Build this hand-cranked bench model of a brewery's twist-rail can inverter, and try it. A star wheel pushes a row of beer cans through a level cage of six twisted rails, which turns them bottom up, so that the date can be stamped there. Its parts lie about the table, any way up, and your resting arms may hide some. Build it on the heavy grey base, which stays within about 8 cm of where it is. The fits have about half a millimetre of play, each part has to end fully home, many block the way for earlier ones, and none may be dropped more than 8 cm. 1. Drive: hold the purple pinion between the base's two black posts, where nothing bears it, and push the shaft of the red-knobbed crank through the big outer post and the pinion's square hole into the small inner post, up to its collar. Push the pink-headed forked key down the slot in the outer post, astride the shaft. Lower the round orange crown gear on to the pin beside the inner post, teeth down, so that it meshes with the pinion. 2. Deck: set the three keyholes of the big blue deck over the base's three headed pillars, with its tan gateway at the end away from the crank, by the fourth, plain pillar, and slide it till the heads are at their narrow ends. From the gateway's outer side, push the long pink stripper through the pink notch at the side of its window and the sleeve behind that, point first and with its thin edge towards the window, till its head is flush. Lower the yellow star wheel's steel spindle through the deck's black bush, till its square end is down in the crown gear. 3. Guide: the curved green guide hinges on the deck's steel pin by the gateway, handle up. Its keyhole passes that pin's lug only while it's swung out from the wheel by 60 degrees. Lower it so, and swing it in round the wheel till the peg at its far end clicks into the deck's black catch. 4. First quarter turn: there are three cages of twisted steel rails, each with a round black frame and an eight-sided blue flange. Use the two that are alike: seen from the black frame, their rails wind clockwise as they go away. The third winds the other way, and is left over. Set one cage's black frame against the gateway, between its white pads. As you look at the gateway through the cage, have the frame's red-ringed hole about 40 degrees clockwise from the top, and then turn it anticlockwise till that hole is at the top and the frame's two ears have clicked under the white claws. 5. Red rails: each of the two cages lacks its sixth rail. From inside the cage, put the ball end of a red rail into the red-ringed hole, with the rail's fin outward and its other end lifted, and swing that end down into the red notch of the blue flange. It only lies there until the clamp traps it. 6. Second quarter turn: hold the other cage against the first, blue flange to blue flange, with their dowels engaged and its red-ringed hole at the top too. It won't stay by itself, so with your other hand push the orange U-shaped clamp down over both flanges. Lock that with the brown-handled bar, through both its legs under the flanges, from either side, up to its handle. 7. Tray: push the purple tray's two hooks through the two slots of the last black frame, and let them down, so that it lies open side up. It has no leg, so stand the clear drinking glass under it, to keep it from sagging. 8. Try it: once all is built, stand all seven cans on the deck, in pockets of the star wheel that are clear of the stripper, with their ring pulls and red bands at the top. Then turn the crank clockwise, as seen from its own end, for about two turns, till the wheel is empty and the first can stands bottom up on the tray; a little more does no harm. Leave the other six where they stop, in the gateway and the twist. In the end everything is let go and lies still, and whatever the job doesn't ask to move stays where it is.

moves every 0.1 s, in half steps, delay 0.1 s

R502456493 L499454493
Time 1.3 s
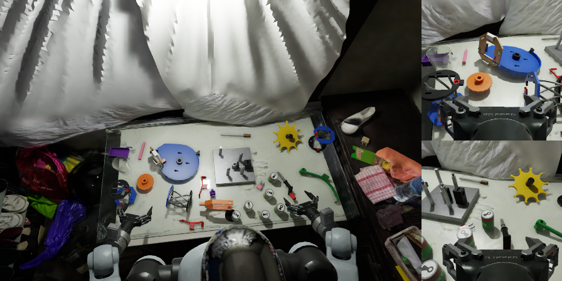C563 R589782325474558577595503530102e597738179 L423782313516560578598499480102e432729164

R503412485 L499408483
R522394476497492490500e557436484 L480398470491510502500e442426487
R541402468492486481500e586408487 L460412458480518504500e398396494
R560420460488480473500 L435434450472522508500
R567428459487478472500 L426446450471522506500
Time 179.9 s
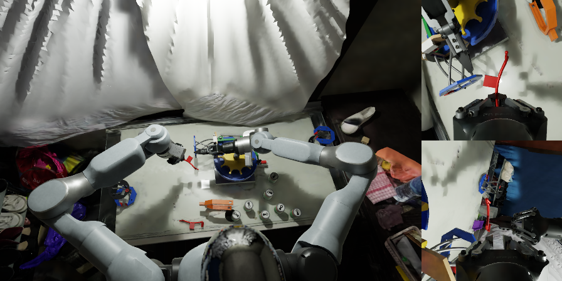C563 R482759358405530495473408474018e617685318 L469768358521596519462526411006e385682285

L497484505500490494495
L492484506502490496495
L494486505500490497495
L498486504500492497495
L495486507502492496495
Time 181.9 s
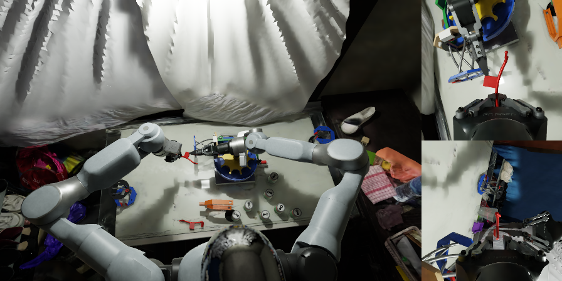C563 R475762357405530494472407476018e611685322 L467764360523595522476528407006e383682282

R486506502e479494510
R488506502498500501500e479492510
R490506501
R494506502
R493504501
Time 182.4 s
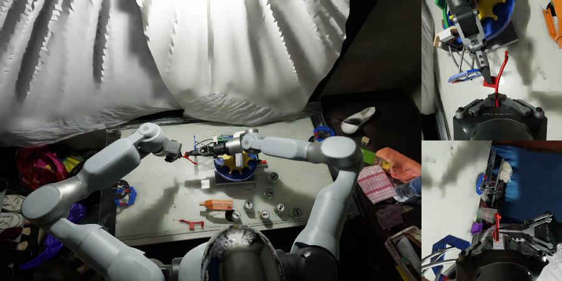C563 R472763358405529494473407476018e607685324 L467764360523595522476528407006e383682282

R490506501
R493506501
R498504501e493494504
R500500503500500500482e496494501
R501502502502500499482
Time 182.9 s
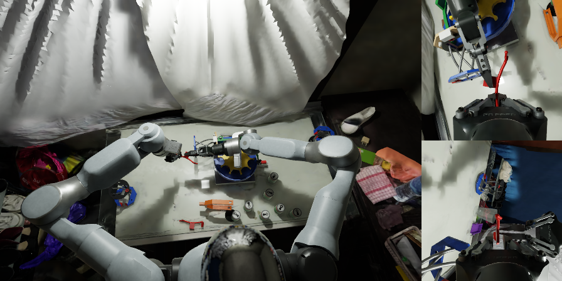C563 R471764357405529494473407476010e605685325 L467764360523595522476528407006e383682282

R501500502500500500490
hold
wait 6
L500500500500500500514
L500500500500500500508
L500500500500500500505
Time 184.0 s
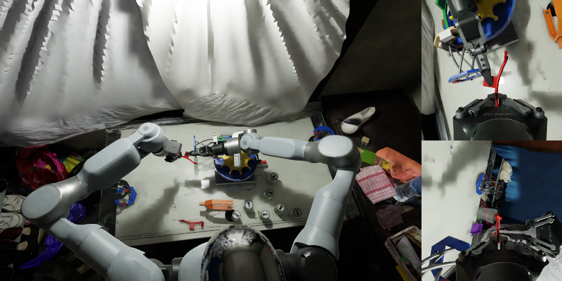C563 R471763358405529494473407476005e605684325 L467764360523595522476528407013e383682281

hold
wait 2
L493480495
L488462492
L488452492
L490454488
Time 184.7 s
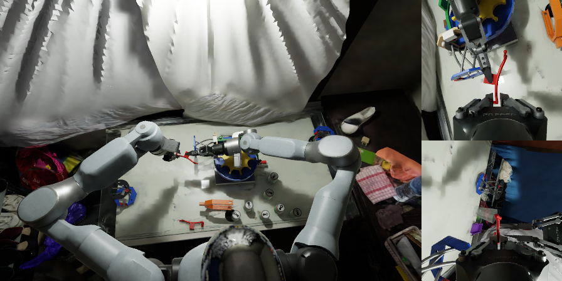C563 R471763358405529494473407476005e606683325 L465757359523595522476528407013e382681280

R510480521509500492496 L495472491
R521462540518500487496 L500492497
R518456540516502491496 L502502496
R523480543518500487496
R530496554523498483496 Le503484500
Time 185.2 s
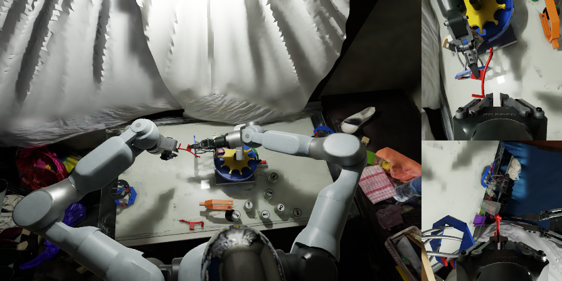C563 R475758365407538497466413466005e606677323 L465754358523594523476529407013e381679278

R523496546517500489496 Le503482500
R523500546517502486496
R531506555523500481496
R523496546517500486496
R523502546517500486496
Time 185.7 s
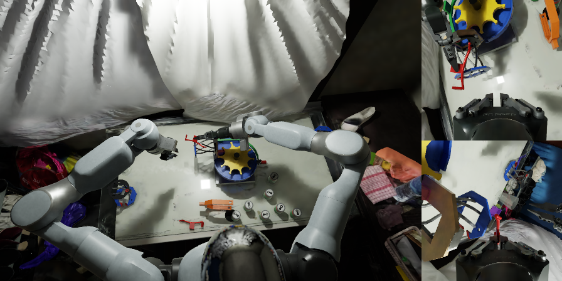C563 R482758379413549505455425452005e605671323 L465754358523595523476528407013e381677278

R524510547520500483496
R523506546517502486496 Le503486500
R515516530511500491496 Le503484500
R510526518506500495496
R508530512505500496496
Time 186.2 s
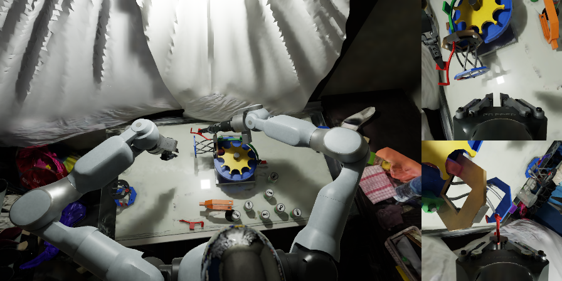C563 R487761388418557511448436443005e603669323 L465754358523595523476528407013e382675278

R506526508
R504520507502500496496
R504518507
R502514506
R505516506503500497496 Le503486500
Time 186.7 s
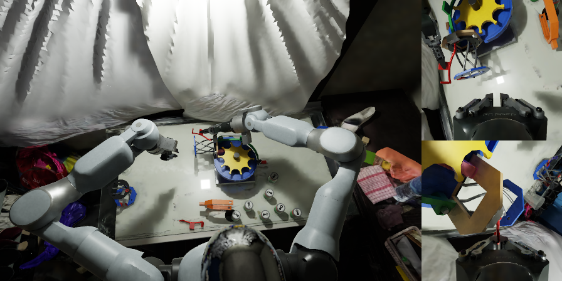C563 R488766389420558512447438442005e601671324 L465754358523595523476528407013e382675277

R504514505 Le503486500
R503514503
R503510503
R501506502
hold
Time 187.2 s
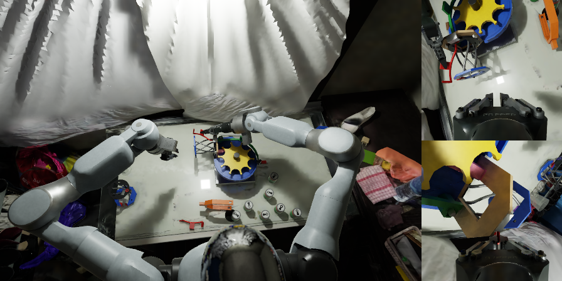C563 R489768391420559512446439441005e601672325 L465754358523595522476528407013e382674277

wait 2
R502502496503500500496
R505500490
R504502489502500499496
R503498497
hold
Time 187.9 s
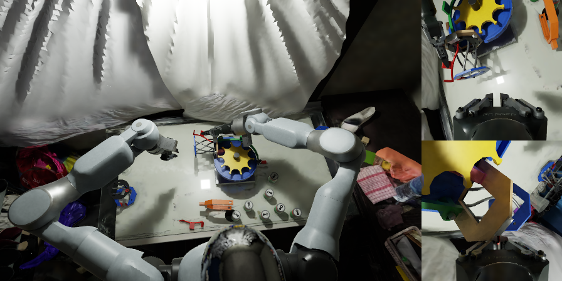C563 R489769389420559513446440440005e602672325 L465754358523595522476528407013e382674277

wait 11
R503500500
R506498500
R507498499501498502496
R507498499
R511500501
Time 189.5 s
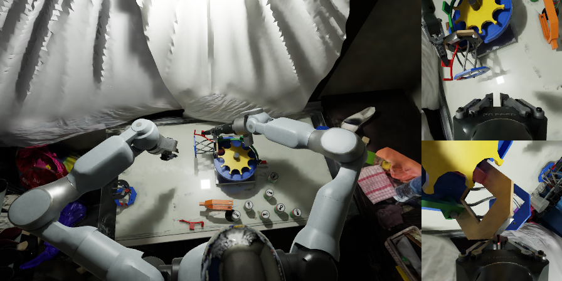C563 R491768389420558513447441439005e603671324 L465754358523595522476528407013e382674277

R511502501
R508502501
R500500500
R500500500
hold
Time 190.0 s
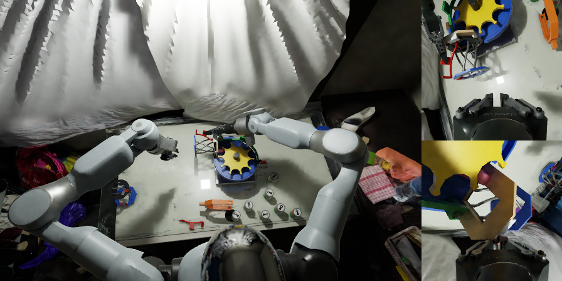C563 R492768390420558513447441439005e602671324 L465754358523595522476528407013e382674277

hold
R497504497496494495496
R494506492491486492496
R495506497492488494496
R496506498492490494496
R495508494491486492496
R496506495494488492496
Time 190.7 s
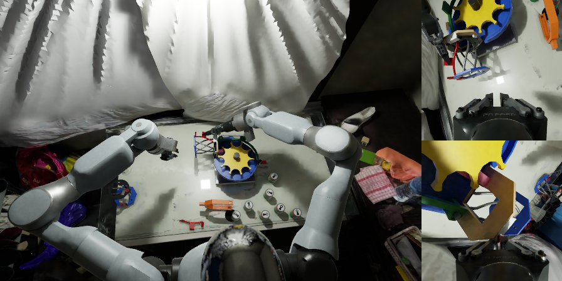C563 R491770388423563501450440438005e597671326 L465754358523595522476528407013e382674277

R497506497495490494496
R496508493493488495496
R498510491492488494496
R499508496495494494496e467492507
R500506500e480490504
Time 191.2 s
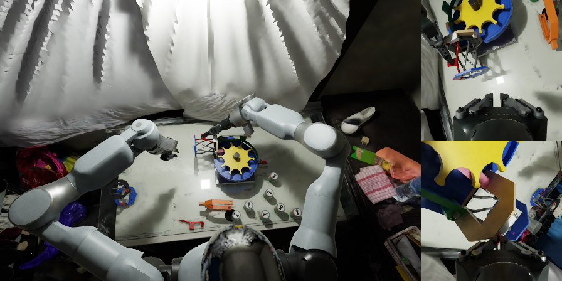C563 R491771386427567490453439437005e590671328 L465754358523595522476528407013e382674277

hold
hold
hold
R500502497500498500514 L512518480496498501512
R500502497500500500507 L524536457493496504512
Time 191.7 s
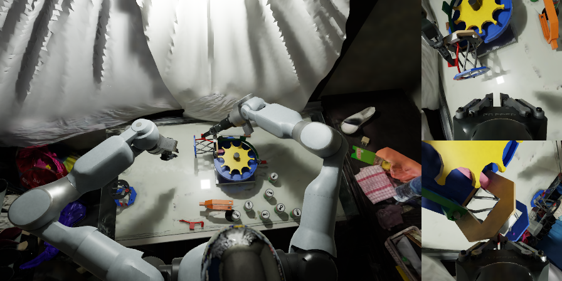C563 R491771386427568489453439437006e588670329 L465754357523595522476528407014e382674278

L532546442490496503509
L523532459493498501500
R508490501 L522532461493496501500
R517482501 L525538452491494502500
R522476505e502476493 L532544442488496502500
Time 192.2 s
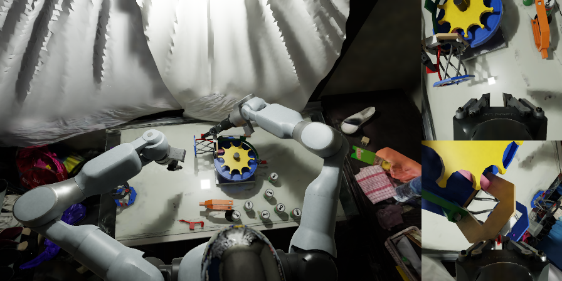C563 R492771386428568489452439437011e589670328 L471763347520596517481521404024e383674280

R515484503e496478495 L522530461493498501500
R515486503 L522530461494496502500
R516482500 L525538452491494502500e536412522
R521476503 L519544445491496505500
R515482503 L510530463495496504500
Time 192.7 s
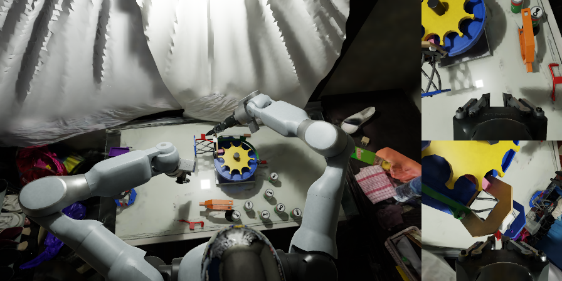C563 R497766387427568489452439437011e590665327 L478774334519598511485513402024e390665286

R506492500 L516530460493496504500e536456524
Re487490500 L522536455493494504500e547454534
Re484488500 L524542448493496504500
L516530460494498502500
L513524466493498501500e531484524
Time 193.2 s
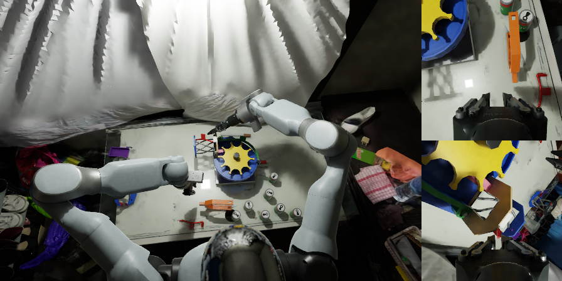C563 R499765387428568489452439437011e590663326 L483781324517598506489508401024e398658292

L514524470494496502500e533482524
R497498500 L512520474495498504500
L509518477496498501500
L509514482e529480515
L507510484496498501500e539468515
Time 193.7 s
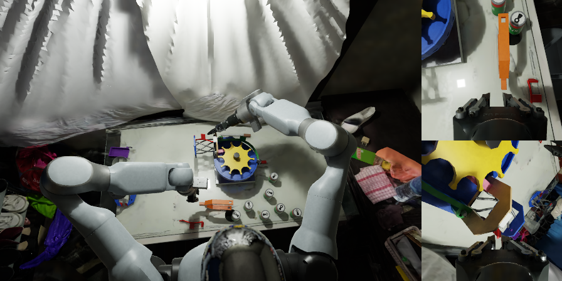C563 R498765387428568489452439437011e589663326 L487787317516599502492503400024e404655297

Re487492500 L502508490
Re487492500 L505508493
L505508490e533474509
L504508489498498501500e545462509
L499506493
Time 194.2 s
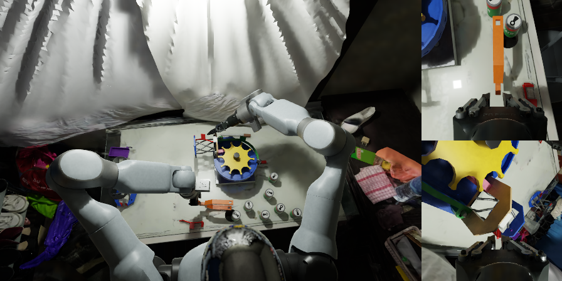C563 R498765387428568489452439437011e588662326 L489789315515599501493502400024e411651299

L500504494
L502502496e523480502
Le523480502
hold
hold
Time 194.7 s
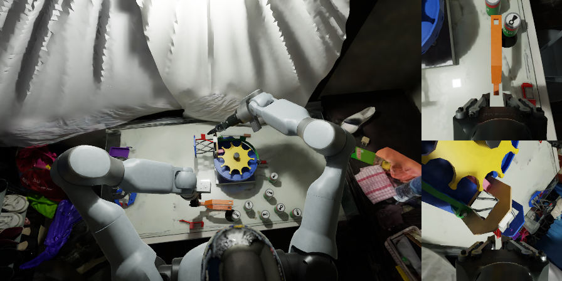C563 R498765387427568489452439437011e588662326 L489790314515599501493502400024e416646301

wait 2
L503516500
L507530499499500498500
L506530498e539496522
L503524503e550484518
L500520506
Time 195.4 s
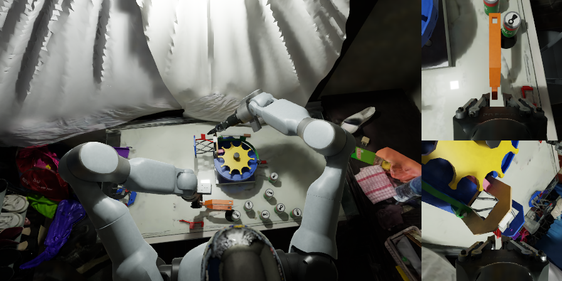C563 R498765387427568489452439437011e588662326 L490794313516599500493501400024e420647304

L500518503
L503516500e529498512
L501514502e533494511
L498512504
L501512504
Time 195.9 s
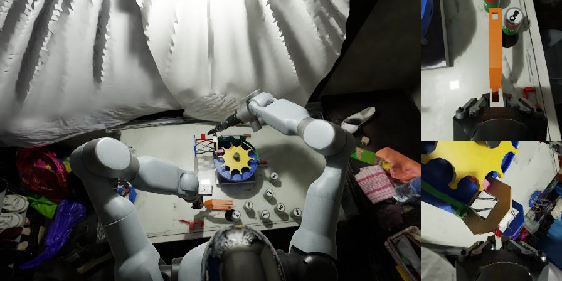C563 R498765387427568489452439437011e588662326 L491798314515599500493501400024e427646307

L503514500
L501508502
hold
L500502503500500500475
L500502500500500500475
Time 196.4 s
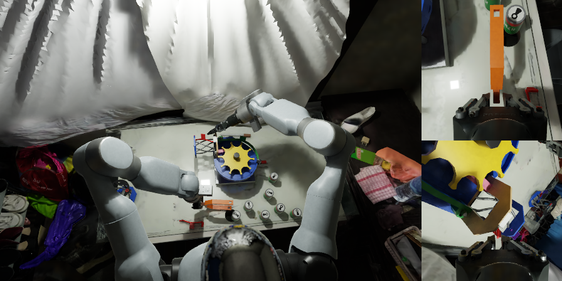C563 R498765387427568489452439437011e588662326 L491800314515599500493501400020e428647308

L500502500500500500485
L500500500500500500489
L500500500500500500489
L500502500500500500489
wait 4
L498472501
L498444504500504500490
L490450522503520500490
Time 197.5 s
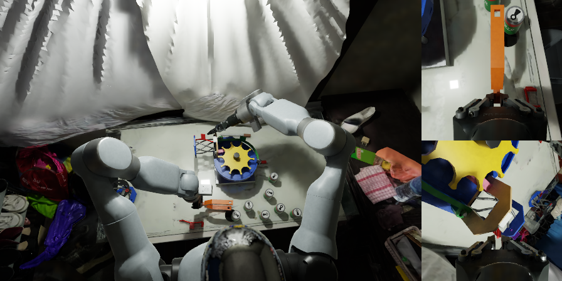C563 R498765387427568489452439437011e588662326 L490797314515599500493501400012e428645306

L480474532503534500490
L474486540503536500490
L475488545506536500490
L475488545506536500490e489500493
L474488543503538500490e482504494
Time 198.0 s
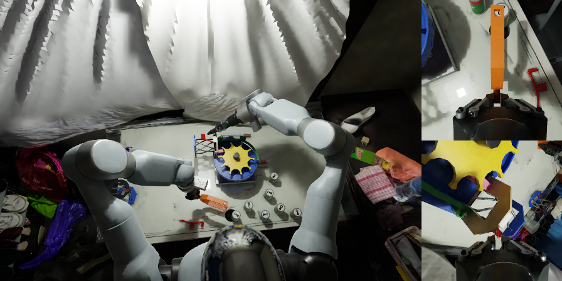C563 R498765387427568489452439437011e588662326 L486791321515599497462503407012e428639301

L476488543504536499490
L476490543506536500490
L474488540504536502490
L475488542504536502490e487508500
L475490539504536502490e483512501
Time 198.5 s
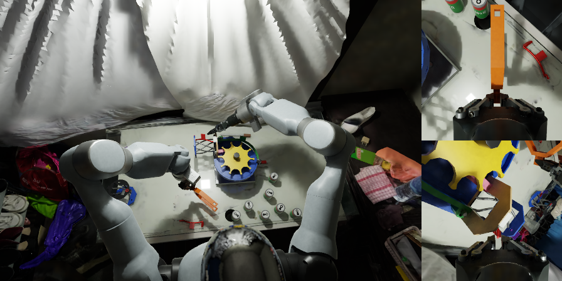C563 R498765387427568489452439437011e588662326 L479788329513599495432505427012e427638301

L480492535503536500490
L482494531503538500490
L479494531503538500490
L479496525503536503490
L479498525503536503490
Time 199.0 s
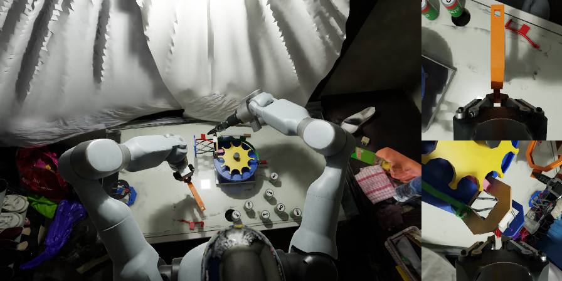C563 R498765387427568489452439437011e588662326 L474786336510599493411506455012e425640301

L481498521501538502490e484518506
L481498524503538503490e478522505
L484498524504536502490
L487496522503536500490
L486498520501536502490
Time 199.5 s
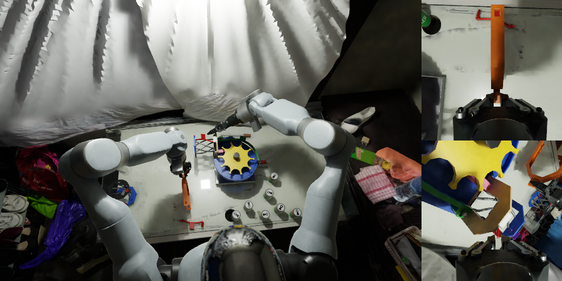C563 R498765387427568489452439437011e588662326 L468786341505600491400504493012e422644303

L486498520501538502490
L486500517501538502490e480522504
L487500516501536502490e477524504
L489502512501536502490
L489502512501536502490
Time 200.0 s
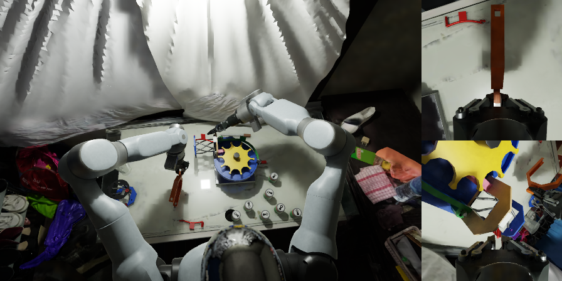C563 R498765387427568489452439437011e588662326 L464786344499600491404501528012e422646304

L489504509501538502490
L476500512502538506490e564464501
L480504507501536504490e538482502
L484502509501538504490
L487504506500538503490
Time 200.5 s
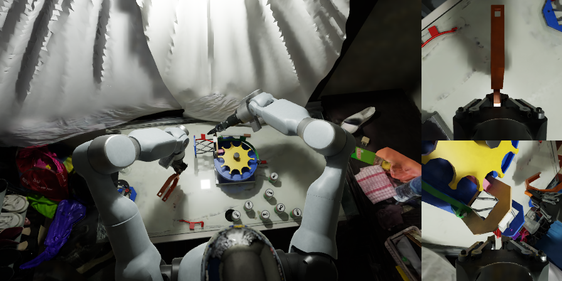C563 R498765387427568489452439437011e588662326 L461787346495600493418500557012e433640305

L492506499498536501490e517494501
L493508495498536501490e530488501
L490508495500538503490
L491512489500538503490
L494514487498538501490e524492501
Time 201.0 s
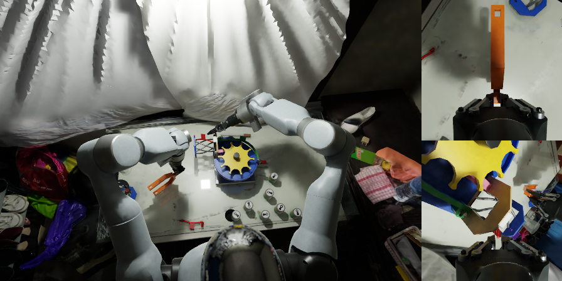C563 R498765387427568489452439437011e588662326 L458789346490599495442499582012e436639305

L496514483497538503490e528492502
L491512484497538503490
L494512484498534501490
L496512485498528501490
L500510487498524501490
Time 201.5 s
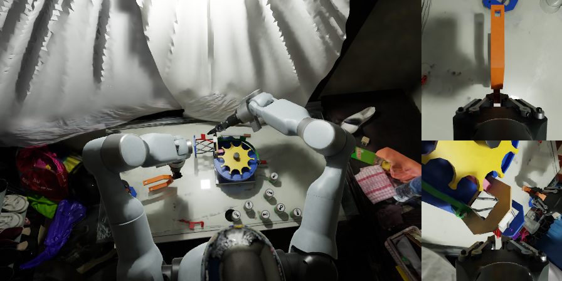C563 R498765387427568489452439437011e588662326 L456793342487599497475500597012e440639306

L498508491498524501490
L497508490498524501490e484508503
L497508490498522501490e476510502
L501508489497516500490
L506504495499508498490
